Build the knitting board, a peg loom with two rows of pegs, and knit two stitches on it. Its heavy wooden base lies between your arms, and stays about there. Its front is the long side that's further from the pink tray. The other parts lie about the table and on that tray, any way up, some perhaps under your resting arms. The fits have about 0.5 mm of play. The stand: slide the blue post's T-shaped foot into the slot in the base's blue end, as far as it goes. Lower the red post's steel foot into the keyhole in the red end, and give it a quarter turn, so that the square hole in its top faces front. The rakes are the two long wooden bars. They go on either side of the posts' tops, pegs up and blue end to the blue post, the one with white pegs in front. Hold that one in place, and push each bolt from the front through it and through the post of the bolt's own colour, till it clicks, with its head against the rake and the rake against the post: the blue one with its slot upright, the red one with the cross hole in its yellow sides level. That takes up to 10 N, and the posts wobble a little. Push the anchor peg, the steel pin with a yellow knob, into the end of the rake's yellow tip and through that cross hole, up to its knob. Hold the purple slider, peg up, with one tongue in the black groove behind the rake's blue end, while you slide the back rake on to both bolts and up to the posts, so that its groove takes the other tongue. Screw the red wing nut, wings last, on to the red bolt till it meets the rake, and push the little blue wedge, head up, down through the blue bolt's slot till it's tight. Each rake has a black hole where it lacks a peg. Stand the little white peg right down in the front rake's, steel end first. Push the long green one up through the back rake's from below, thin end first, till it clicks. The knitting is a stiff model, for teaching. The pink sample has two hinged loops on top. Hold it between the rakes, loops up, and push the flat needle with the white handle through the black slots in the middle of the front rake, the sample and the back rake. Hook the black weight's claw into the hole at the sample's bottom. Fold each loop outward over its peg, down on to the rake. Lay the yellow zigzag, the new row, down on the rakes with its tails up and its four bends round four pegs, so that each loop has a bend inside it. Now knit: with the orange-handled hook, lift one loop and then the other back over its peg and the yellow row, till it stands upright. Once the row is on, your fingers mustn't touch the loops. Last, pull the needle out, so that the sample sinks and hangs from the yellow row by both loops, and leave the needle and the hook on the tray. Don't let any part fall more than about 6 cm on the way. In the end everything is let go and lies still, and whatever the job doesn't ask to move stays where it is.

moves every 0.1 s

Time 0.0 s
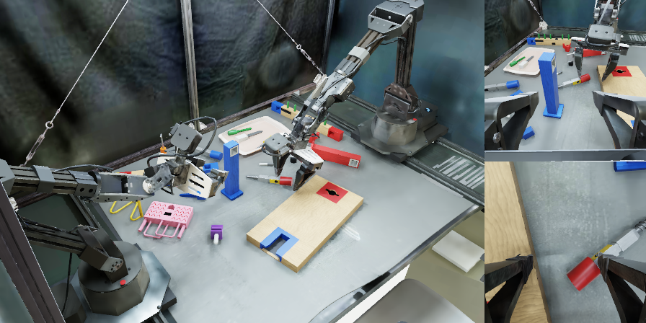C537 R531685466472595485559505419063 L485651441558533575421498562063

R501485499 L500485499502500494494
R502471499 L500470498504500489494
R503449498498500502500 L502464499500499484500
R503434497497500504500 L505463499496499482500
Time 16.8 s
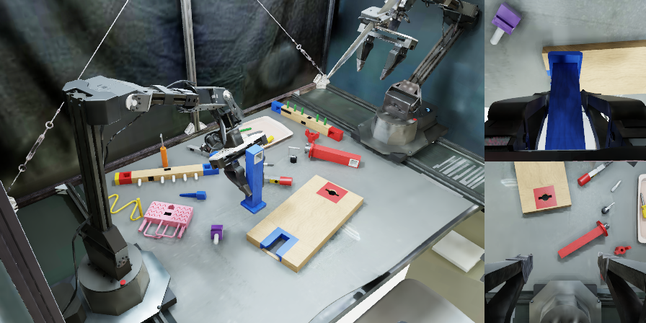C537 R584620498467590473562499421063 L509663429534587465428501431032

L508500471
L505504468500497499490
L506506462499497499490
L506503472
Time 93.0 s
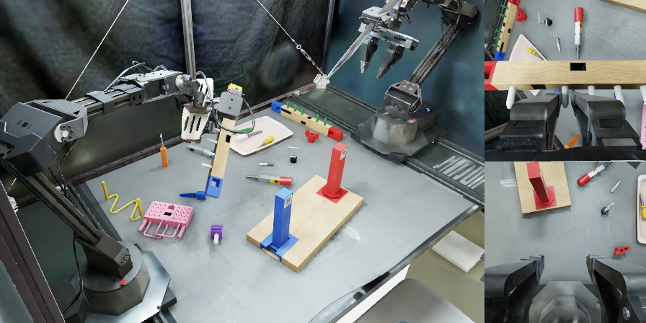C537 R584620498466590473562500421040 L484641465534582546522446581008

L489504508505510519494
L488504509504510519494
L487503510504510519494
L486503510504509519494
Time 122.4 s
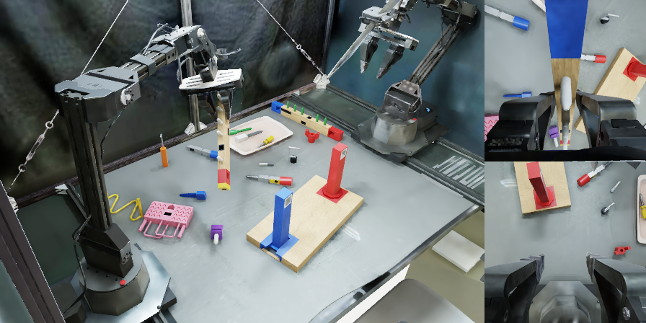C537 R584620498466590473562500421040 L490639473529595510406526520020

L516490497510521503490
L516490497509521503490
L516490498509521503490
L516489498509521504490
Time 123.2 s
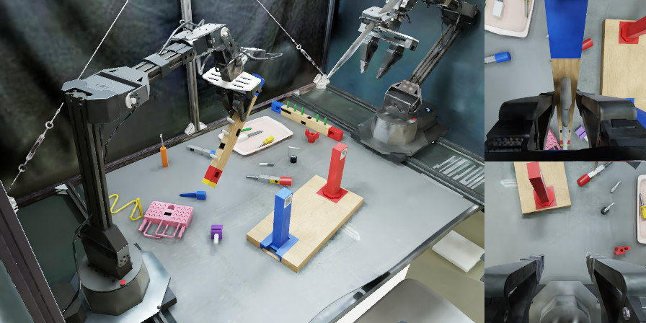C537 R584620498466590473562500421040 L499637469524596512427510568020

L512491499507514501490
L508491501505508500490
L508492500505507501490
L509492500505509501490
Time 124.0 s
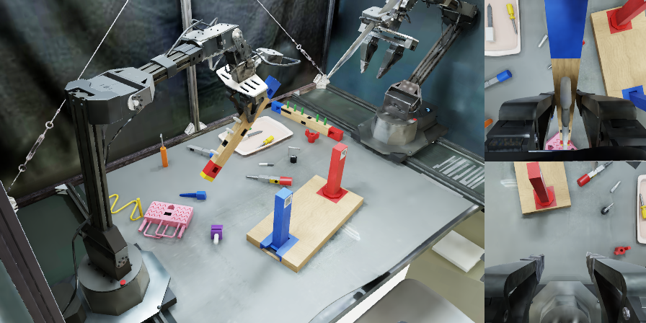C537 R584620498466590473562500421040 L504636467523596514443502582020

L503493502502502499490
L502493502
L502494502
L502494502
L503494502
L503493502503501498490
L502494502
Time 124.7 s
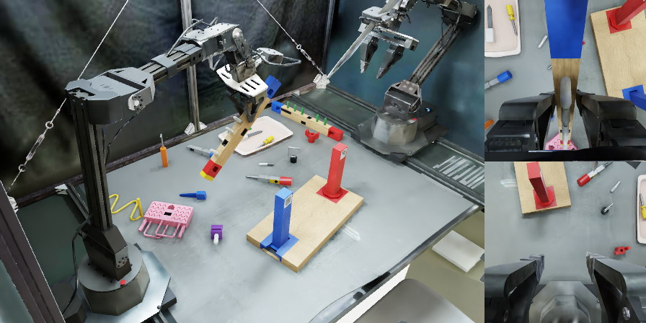C537 R584620498466590473562500421040 L504635468523596514444501583020

L502493502
L501493502
L501494501
L501494501
L507493498504508501490
L511492496506515502490
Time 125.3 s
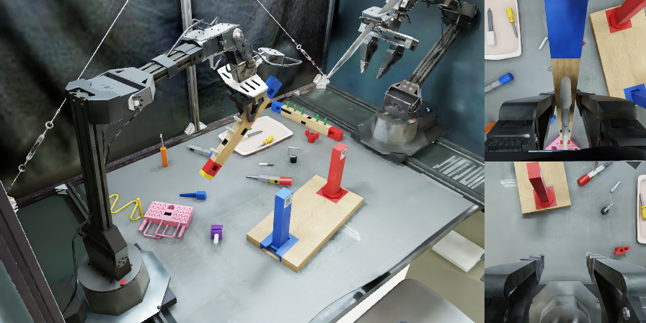C537 R584620498466590473562500421040 L505635468523596515448499585020

L517491494508520503490
L519491493509521503490
L518491494509521504490
L518491494509521503490
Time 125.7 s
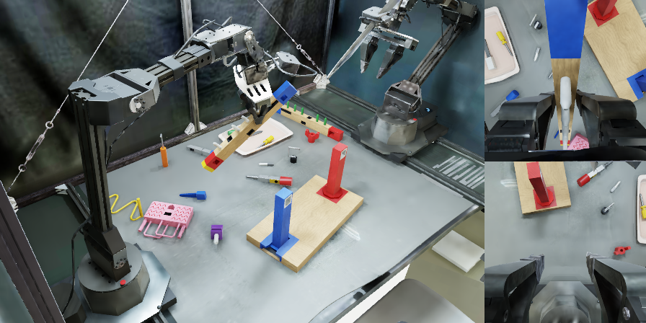C537 R584620498466590473562500421040 L510634465521596517472490595020

L518491494509521503490
L518491494508521503490
L519491494508521503490
L518491494509521503490
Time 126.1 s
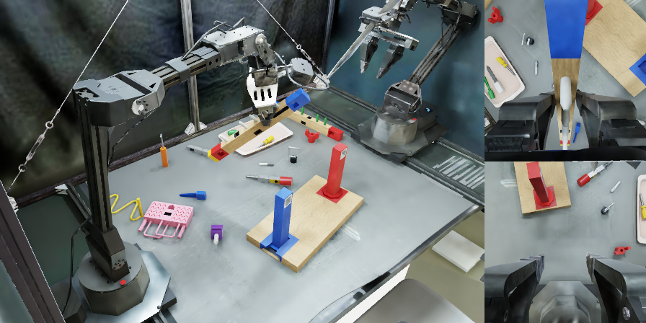C537 R584620498466590473562500421040 L516634462521596519499481598020

L518491492509521503490
L519492492509520503490
L519491492509520503490
L519492492508521503490
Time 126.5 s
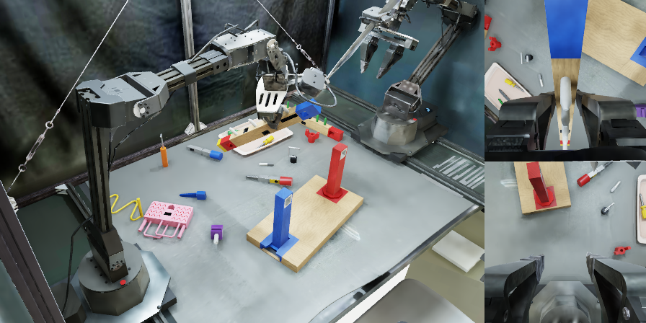C537 R584620498466590473562500421040 L521633459520596521525474593020

L519492491508521503490
L518492492509520503490
L518492491509520503490
L519492490509521503490
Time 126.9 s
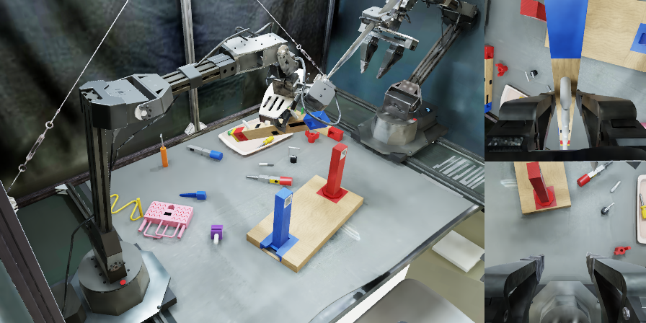C537 R584620498466590473562500421040 L527633455520595524550469581020

L519494489508521503490
L519494489508521503490
L517494490509520503490
L518494488509520504490
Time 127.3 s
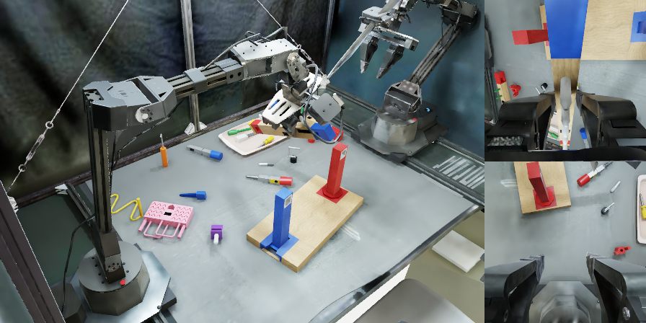C537 R584620498466590473562500421040 L532633451521594527570466563020

L518495487508521504490
L517497487508521504490
L517496488509520503490
L516497487509520504490
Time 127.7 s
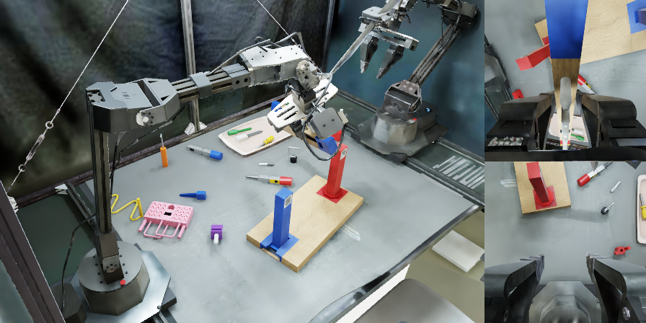C537 R584620498466590473562500421040 L538633446522593530586467539020

L515499486508520504490
L515500484508520504490
L514502485508520505490
L514502484508521505490
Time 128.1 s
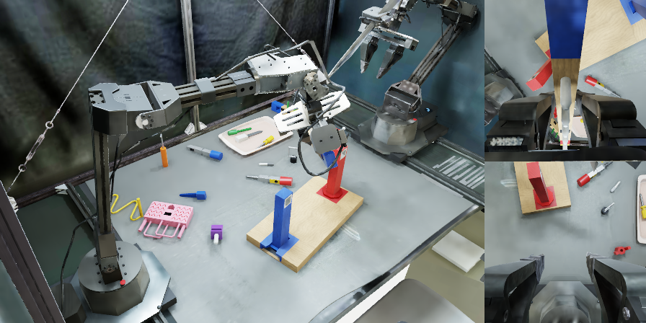C537 R584620498466590473562500421040 L543634441524592532595471513020

L514502484508520505490
L513503484508520505490
L513505484509520505490
L512505484509521504490
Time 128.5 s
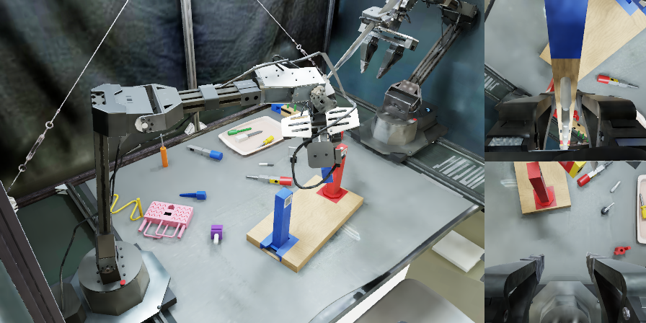C537 R584620498466590473562500421040 L548636436526590535597478486020

L511507484508520504490
L510507484508520505490
L509507483509520504490
L508509483509520504490
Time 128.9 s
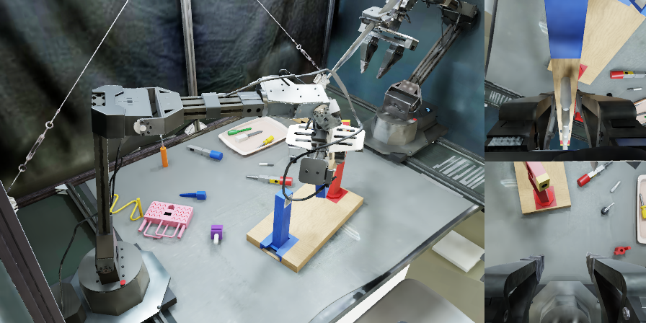C537 R584620498466590473562500421040 L551641430528589536591487461020

L505512483509521504490
L503514484509521504490
L497514489507517502490
L494513493505513501490
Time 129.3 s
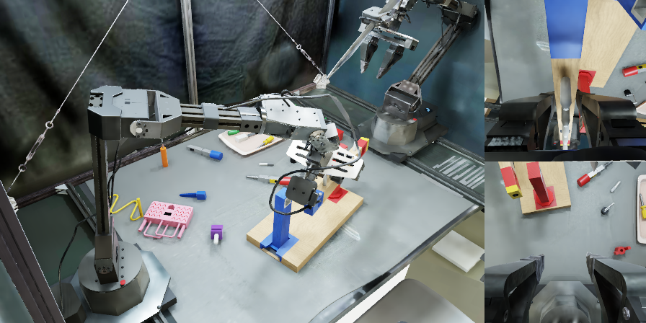C537 R584620498466590473562500421040 L551649425530588536580497441020

L492510497504509500490
L493506498504507499490
L493503501502505499490
L494500503502503499490
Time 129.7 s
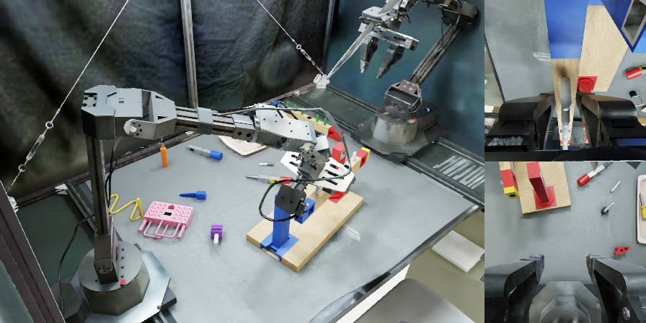C537 R584620498466590473562500421040 L549654424531588536576500434020

L494498504
L493498506
L493498506
L494497506
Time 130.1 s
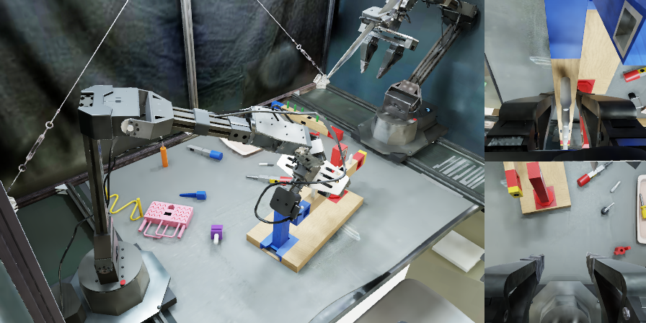C537 R584620498466590473562500421040 L547657424531588536575500434020

L495496505
L497494505
L499493504
L499493504
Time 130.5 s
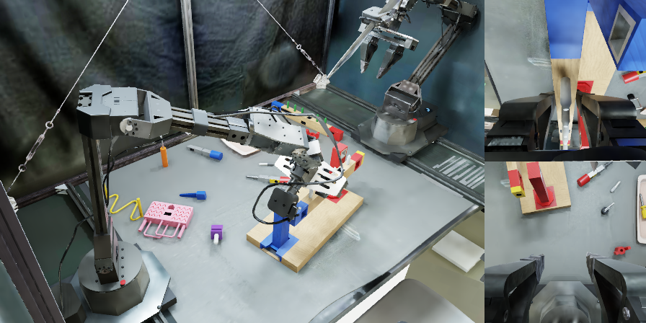C537 R584620498466590473562500421040 L546657425532588536575500434020

L499492503
L499492503
L499492503
L500492503
L499493503
L500494503
L500495502
L500495503
L500495502
L500495503
L500495502
L500495502
L500495502
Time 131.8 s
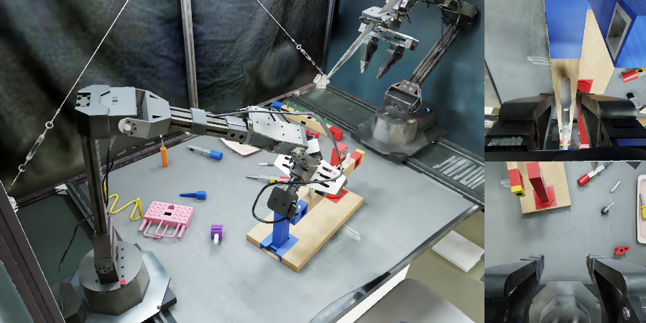C537 R584620498466590473562500421040 L546656425532587537575500434020

L500495502
L500497502
L500498501
hold
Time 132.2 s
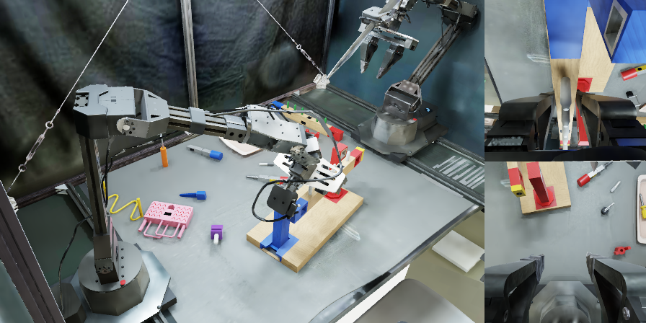C537 R584620498466590473562500421040 L546656426533587537575500434020

hold
L498499502
L496498503
L495497504
L494498504
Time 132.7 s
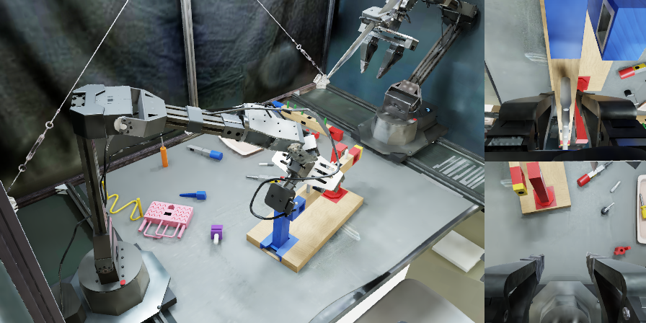C537 R584620498466590473562500421040 L545655427533587537575500434020

L496499503
L498500501
hold
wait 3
L497501501
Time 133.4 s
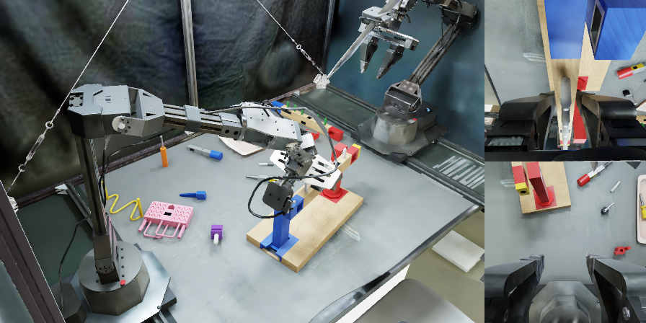C537 R584620498466590473562500421040 L544655427533587537575500434020

L495501503
L496500503
L497500502
L499501500
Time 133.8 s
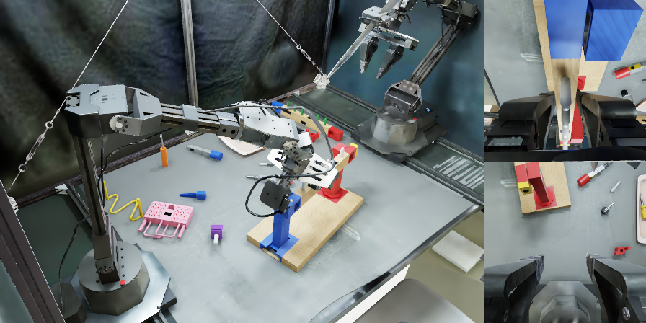C537 R584620498466590473562500421040 L542655428533587537575500434020

hold
hold
L500501500500500501490
hold
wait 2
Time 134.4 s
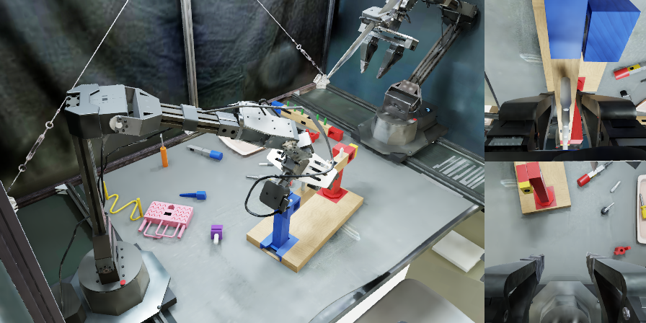C537 R584620498466590473562500421040 L542655428532587537575500434020

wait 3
R492490496500504498508
R484480491500508496508
R474484485500512495500
R468495482500515494500
